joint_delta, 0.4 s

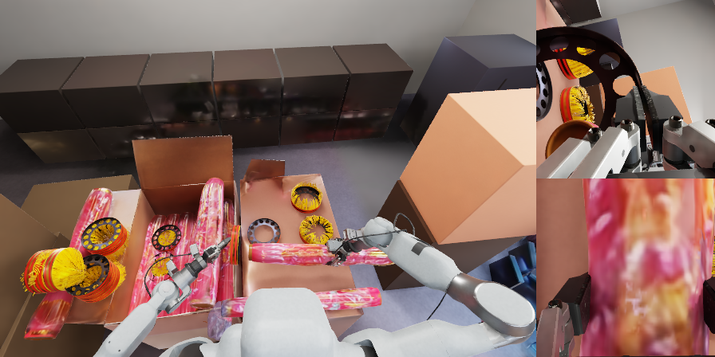R joints -90 -26 47 112 52 -11 -51, 398 -220 858, 12 44 -89, 99 0 13, 68. L joints 114 -17 -54 -124 -141 15 24, 427 180 958, 68 -73 4, -12 -6 99, 3. Camera -52 35 1901, 65 -1 -76, -1 -100 1

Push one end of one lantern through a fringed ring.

R514495509518514481504460 L552409456453520528484497
